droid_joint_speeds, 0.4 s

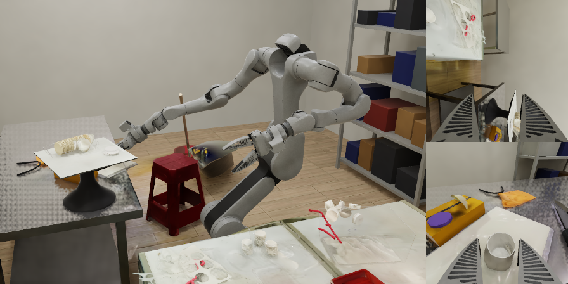R joints -58 -34 -17 -55 45 -21 -11, 754 -516 59, 79 -25 -55, -30 -95 0, 79. L joints 153 -17 -12 -163 -97 20 26, 365 253 273, 93 -2 -37, 37 0 93, 97. Camera 956 1687 911, -32 -88 -34, -94 34 0

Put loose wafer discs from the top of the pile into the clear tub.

[-0.15, -0.10, 0.11, -0.38, 0.11, -0.20, -0.15, 0.32, 0.04, 0.21, 0.05, 0.00, -0.02, -0.21, -0.03, 0.18]
